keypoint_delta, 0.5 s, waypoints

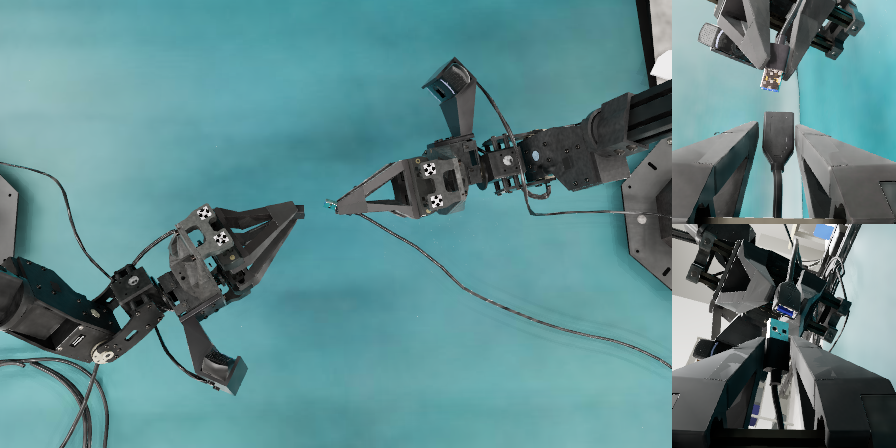R 22 646 150, -97 -4 -25, -10 97 23, 13. L -49 646 133, 82 12 55, 0 98 -21, 16. Camera 779, 1 98 20, 100 -1 0

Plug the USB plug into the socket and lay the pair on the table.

R485496497501509496503483490 L502493504498481506497513500
